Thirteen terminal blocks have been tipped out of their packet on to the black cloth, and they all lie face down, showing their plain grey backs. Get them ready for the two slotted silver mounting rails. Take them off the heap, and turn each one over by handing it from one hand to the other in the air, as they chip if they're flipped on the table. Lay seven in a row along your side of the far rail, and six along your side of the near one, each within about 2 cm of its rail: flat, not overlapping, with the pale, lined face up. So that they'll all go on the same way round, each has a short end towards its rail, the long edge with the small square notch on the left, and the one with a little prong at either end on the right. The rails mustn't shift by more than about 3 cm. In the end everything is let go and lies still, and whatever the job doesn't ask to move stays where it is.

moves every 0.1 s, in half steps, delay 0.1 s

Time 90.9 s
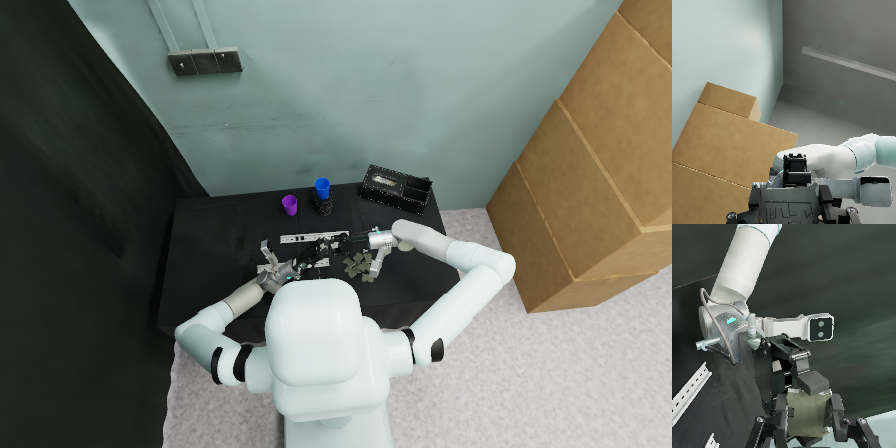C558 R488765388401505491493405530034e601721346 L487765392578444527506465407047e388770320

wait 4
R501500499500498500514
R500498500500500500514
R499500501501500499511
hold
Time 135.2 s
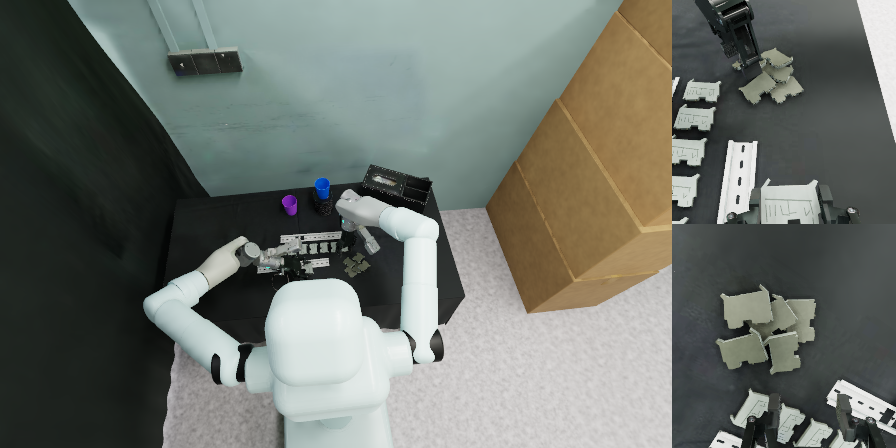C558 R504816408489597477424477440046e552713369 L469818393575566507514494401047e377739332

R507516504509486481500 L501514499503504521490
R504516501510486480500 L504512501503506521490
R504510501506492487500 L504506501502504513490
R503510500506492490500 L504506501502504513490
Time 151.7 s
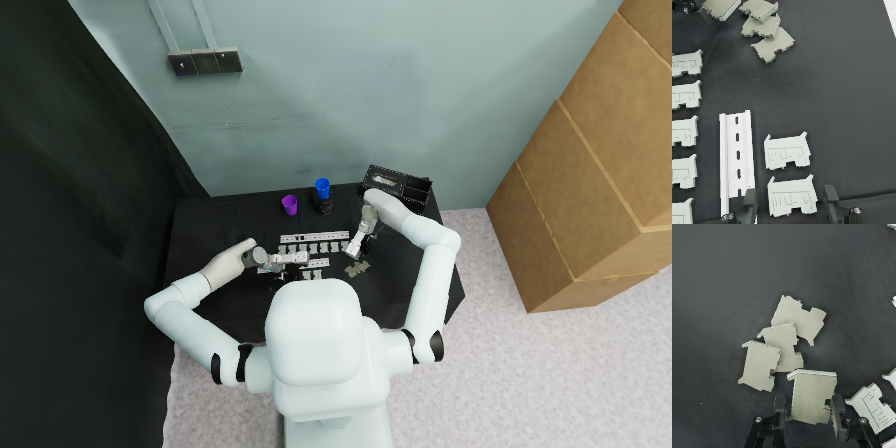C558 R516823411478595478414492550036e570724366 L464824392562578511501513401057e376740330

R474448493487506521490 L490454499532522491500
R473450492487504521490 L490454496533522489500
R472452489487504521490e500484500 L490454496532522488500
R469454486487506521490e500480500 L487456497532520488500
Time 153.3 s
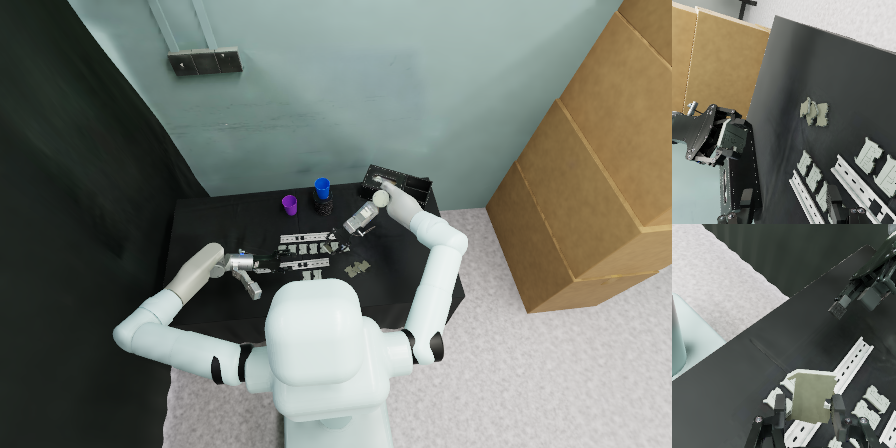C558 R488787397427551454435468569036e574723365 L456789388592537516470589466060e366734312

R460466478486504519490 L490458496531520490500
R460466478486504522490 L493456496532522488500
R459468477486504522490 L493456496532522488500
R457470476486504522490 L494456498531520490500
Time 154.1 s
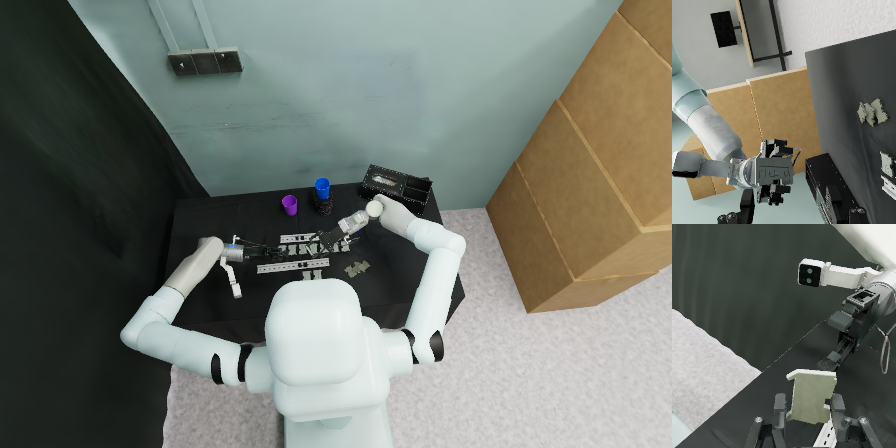C558 R472775388415520452448466578036e574728365 L453773385598520498481597515060e368738315

R481490488493502507490 L506480500512508495500e502486513
R487492494496500504490 L504486501508504497500e499480513
R490494494496500507490 L506492500508504499500
R487496494495502509490 L508492499510506498500
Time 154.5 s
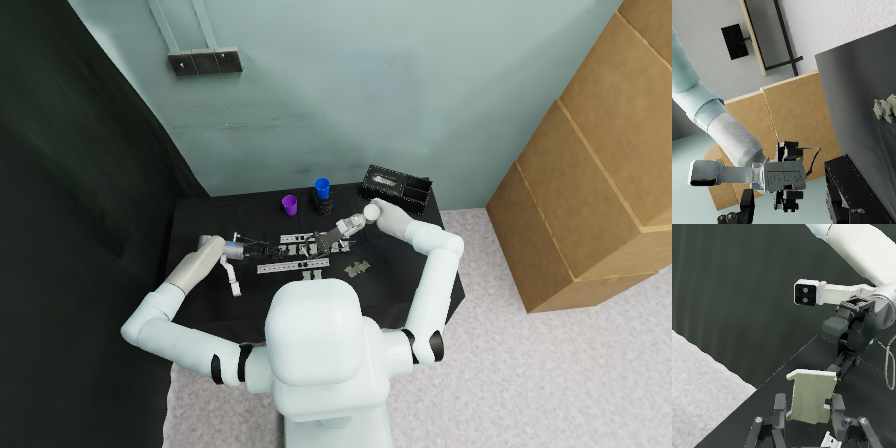C558 R469773386413514452450466580036e573730365 L454770384598517495485596524060e368737317

R485498492492504509490 L514490499511508496500
R487496491492502509490 L516492500511506496500
R488496492495500509490 L511494499508504497500
R493498496 L507494498
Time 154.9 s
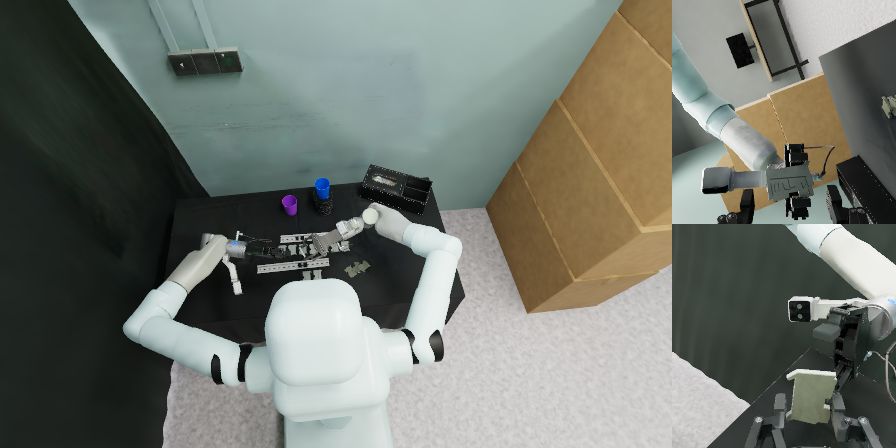C558 R467772385412506453454466582036e573732365 L456769384598516492488594531060e369737319

L503496500e500488506
Le500488506
hold
hold
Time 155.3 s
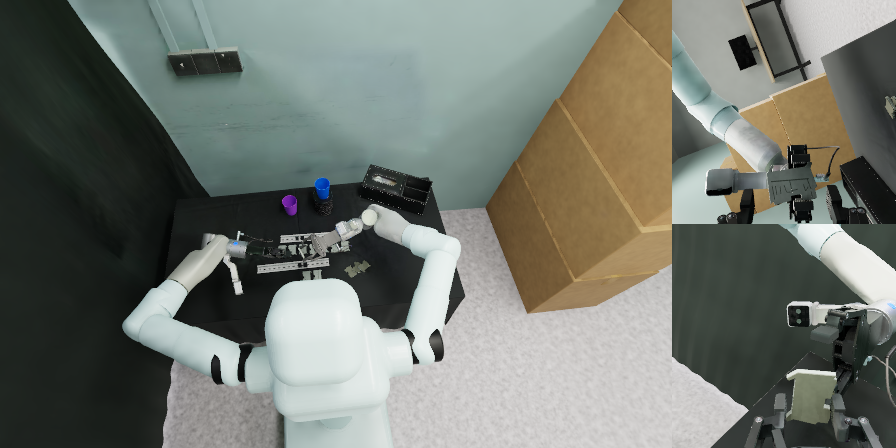C558 R466772385412505453454466582036e572733365 L457769384598515491488594532060e369736319

hold
hold
hold
hold
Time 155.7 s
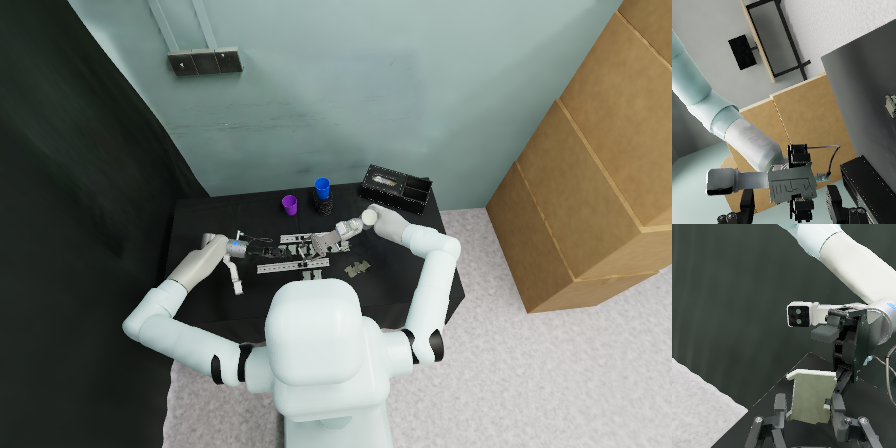C558 R466772385412505453454466582036e572733365 L457769384598515491488594532060e369736319

hold
hold
L510502504496500496500
L517504507491500492500
L526510507488500492500
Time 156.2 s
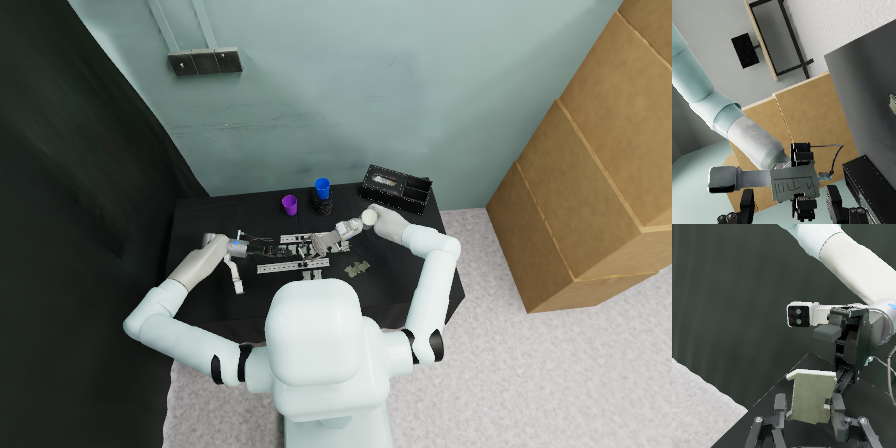C558 R466772385412505453454466582036e572733365 L458768385599513491490595530060e369736320

L527512505490500494500
L524510503493500493500
L516508503496500496500
L513508501e504492511
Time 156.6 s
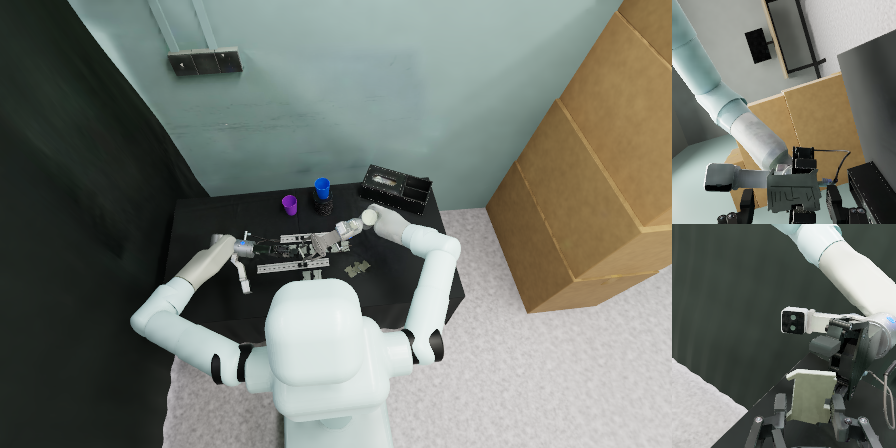C558 R466772385412505453454466582036e572733365 L463770386599507491495597525060e372739323

L514504499e502488510
L515504498
L515502498
L514502499
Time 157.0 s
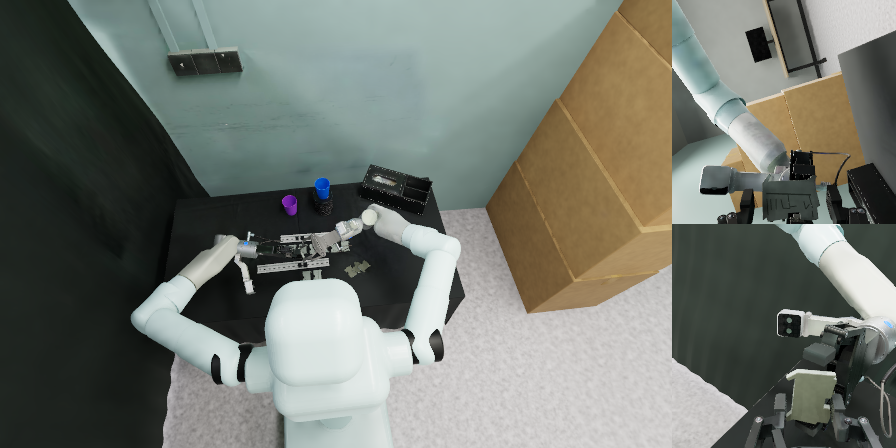C558 R466772385412505453454466582036e572733365 L465770386599507491495597524060e372738324

L510502498
L507500498
L504502498500500500478
L501502499500500500478
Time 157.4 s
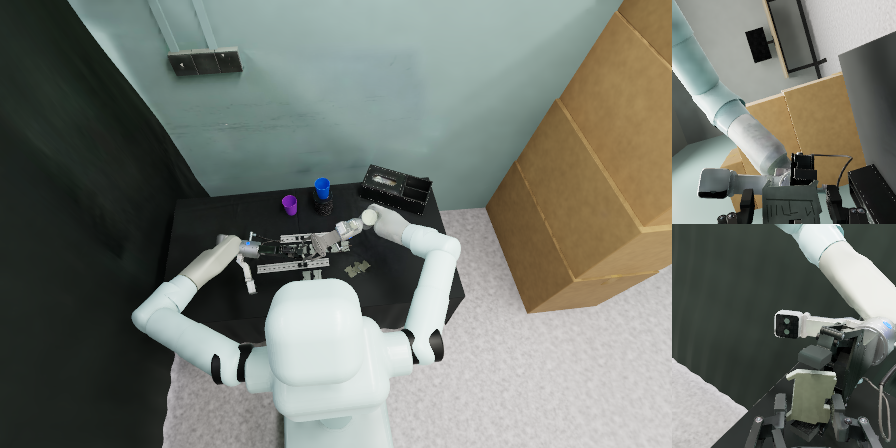C558 R466772385412505453454466582036e572733365 L467770385599507491495597524057e372738325

L501502499499500501484
L501500499497500500491
L501500499500502500491
L501500499500502500491
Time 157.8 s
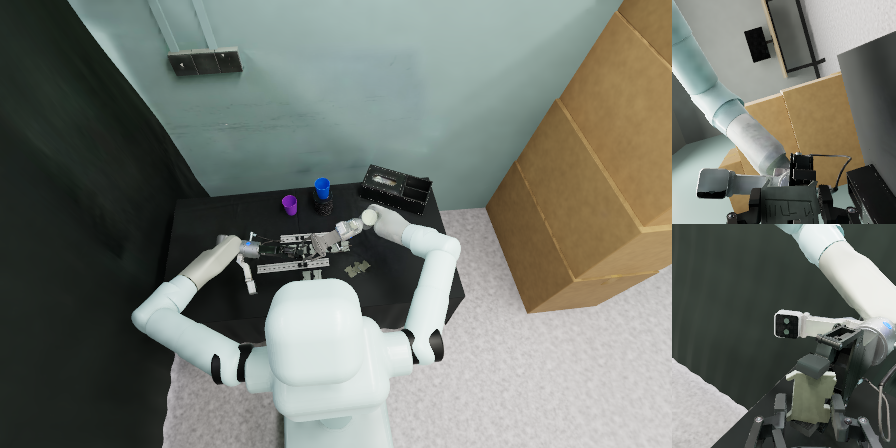C558 R466772385412505453454466582036e572733365 L467771385599508491495597524047e372738325

hold
hold
hold
hold
R500500500500502500514
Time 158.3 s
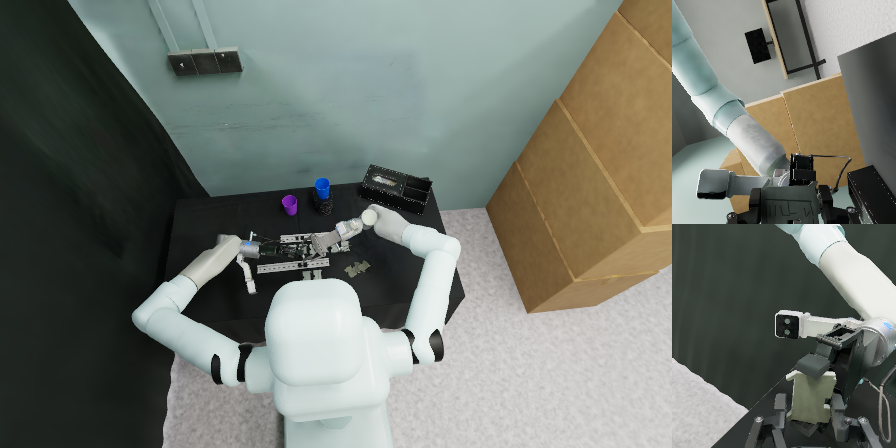C558 R466772385412505453454466582036e572733365 L467771385599508491495597524047e372738325

R500500500500500500512
R500498500500500500509
hold
hold
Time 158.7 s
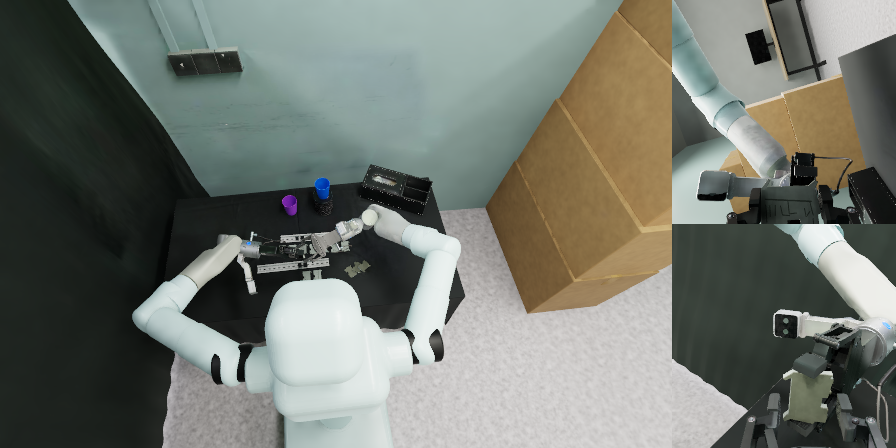C558 R466772385412504453455466582046e572733365 L467771385599507490495597524047e372738325

hold
hold
R516504506505500491500 L484508497492494503490
R529508512510502482500 L473514492483488507490
R545514518512502481500 L468526491475482510490
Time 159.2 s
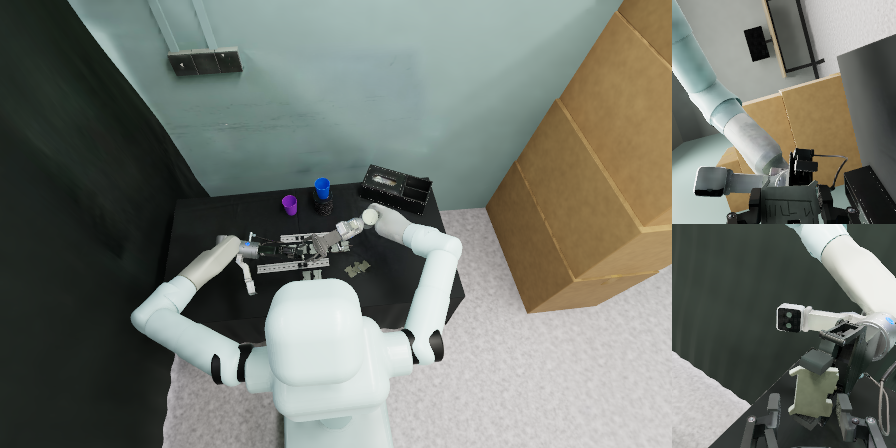C558 R468773385412509453453466582046e574731365 L465771385599508493493598520047e371738323

R555522519512502481500 L471532493468480512490
R558530519511502478500 L476538494467480513490
R556530518513502479500 L479538497468482512490
R555532516513502479500 L482538500468482512490
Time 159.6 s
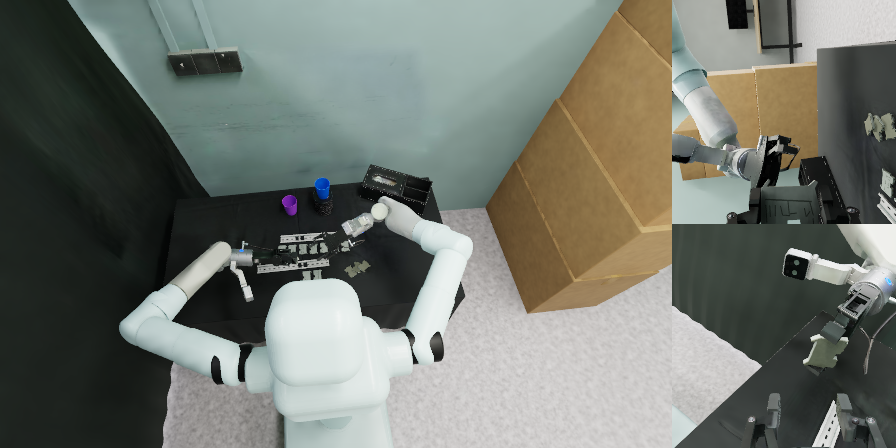C558 R478778389414526456449467579046e579726363 L460777385599516505484599497047e368735317

R556534515512502481500 L483540501470480513490
R555534514512502481500 L486538501470480513490
R553536515512502481500 L486538501468482512490e495476493
R552536514512502481500 L487538502470482513490e497478497
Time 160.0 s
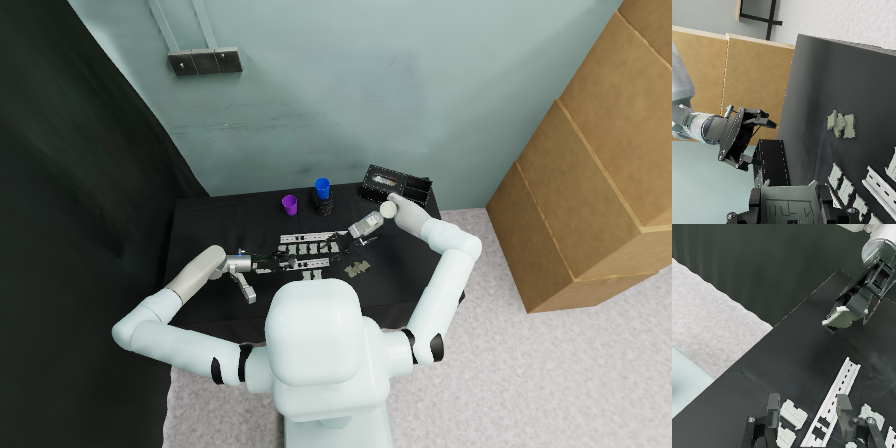C558 R489785392419542460445467577046e583722360 L457785385595527514478593472047e366732313

R552538514511502478500 L488540505470482513490
R552538511511502478500 L489538504470482513490
R550536512512502481500 L489540504470480513490
R552538511512502481500 L490538505468480512490
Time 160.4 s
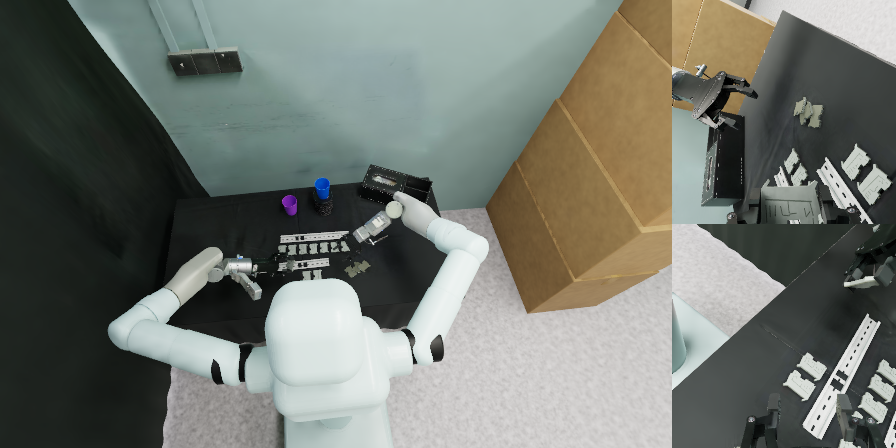C558 R500793394426557465441469575046e586719358 L454794387590539520476582448047e365729313

R552540511512502481500 L492538503468482512490
R550540510512502481500e520506486 L493538505470482513490
R549542511512502481500e522512484 L495538503470482513490
R540538509510502482500 L497538503469482510490
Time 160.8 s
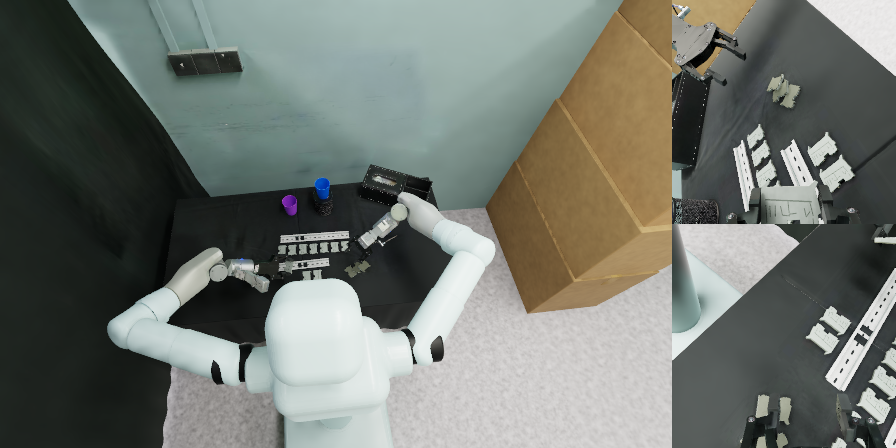C558 R511802397435570471437472573046e589718356 L452802388583552522478565428047e366728314

R537538506509502481500 L497538503469482510490
R534534504512502481500 L496540504468482512490
R531532504512502481500 L498540506470480513490
R527528503512500481500e514506491 L498538506470480513490
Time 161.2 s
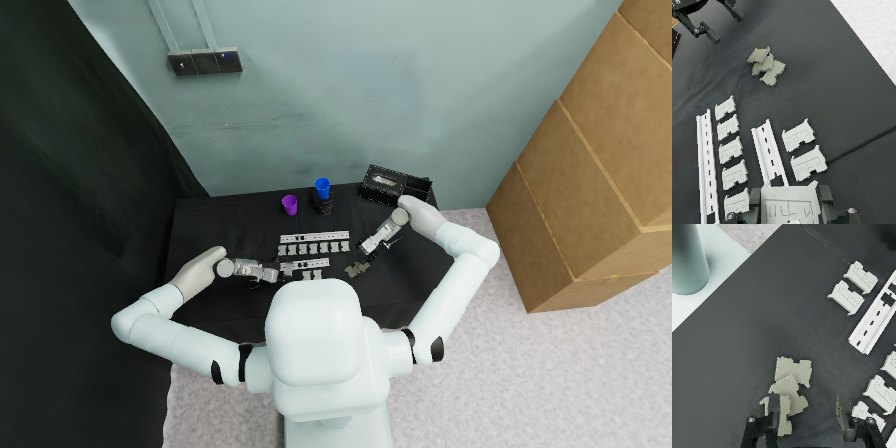C558 R518810399445581478435475571046e591718354 L451810389575563520485545412047e367728317

R523528504512500481500e514510491 L500536503468482512490
R517524502510502482500 L500532506468482512490
R513522501510502482500 L500528506472484510490
R508512499506500490500 L502516504483490507490e509512514
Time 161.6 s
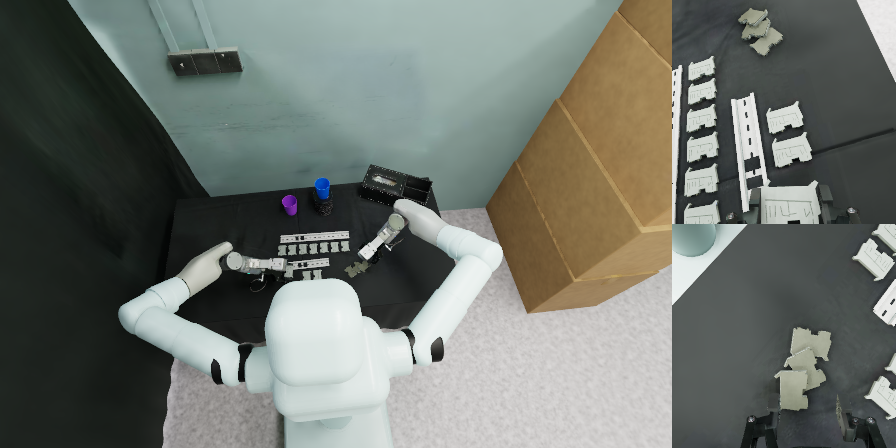C558 R523815400457589486432478570046e593718353 L450817390566573515496523403047e369728323

R504510498505500491500 L500514503483490507490e508512512
R507514501506500487500 L501516501481488507490
R506514500506500487500e501508499 L504516501481488507490
R501508499504500493500e504512498 L503508500489494504490
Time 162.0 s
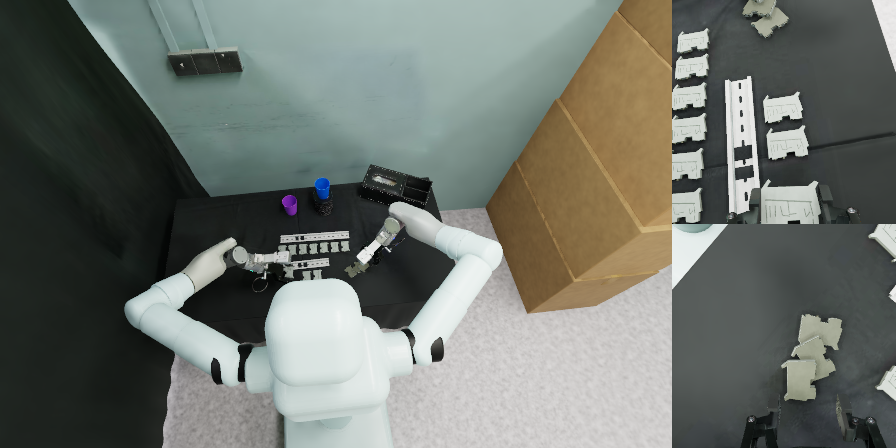C558 R525818400465593491431481570046e593717353 L450821390561579510503510401047e371730326

R498510496504500493500 L503506503490494505490
R501514496506500487500 L503510503486490507490
R498514496508500488500 L506510502486492504490
R497506497504500493500 L503506503493496502490
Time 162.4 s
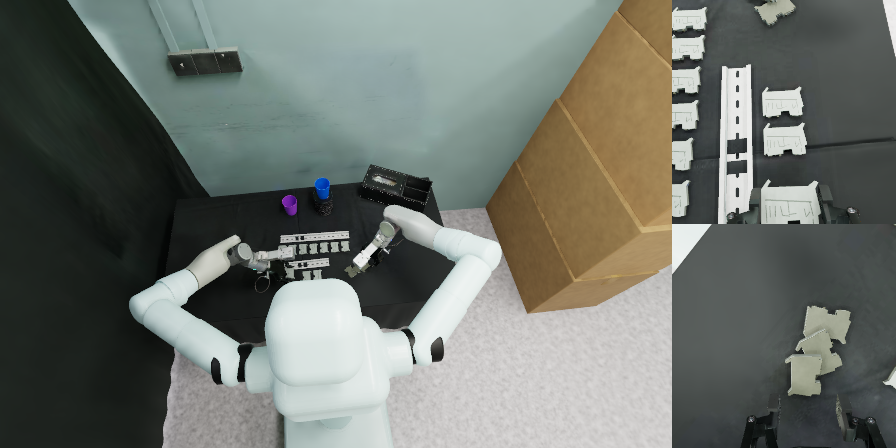C558 R526820400472596495430483569046e593718353 L450823390558582506509502400047e373730329

hold
hold
hold
hold
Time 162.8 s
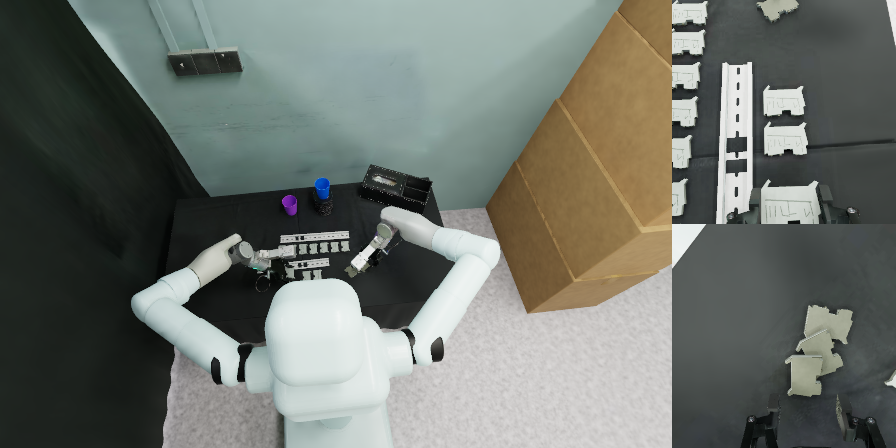C558 R525821400474597496430484569046e592718354 L450823391557582505510500400047e374731330

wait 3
R497518500 L507512501
R493536502499498499500 L514522502
R493548499 L520534499499498499490
R493548499497498497500 L520542499
R494538498 L511538496
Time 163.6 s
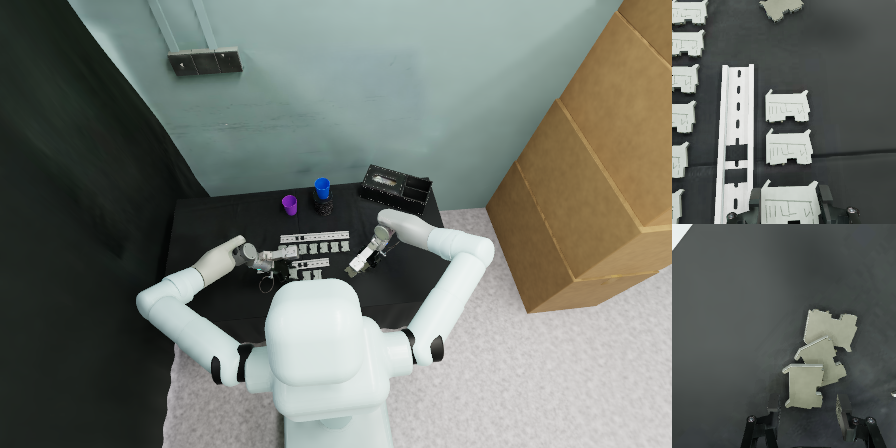C558 R524827401475597495429485569046e589720356 L453828392557582506511500401047e376733332

R494530498e493526505 L504530496
R497522497e500522500 L499520499
R497516497 L499516499
R499510501 L499510499
